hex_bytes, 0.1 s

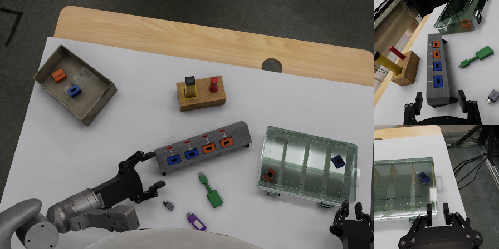R 338 880 46, 19 53 82, 97 0 -22, 19. L -71 881 125, 79 38 49, 27 49 -83, 61. Camera 944, 0 97 25, 100 0 0

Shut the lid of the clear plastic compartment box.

7D17F97EC800800800B8D8008008007FC7FC807204
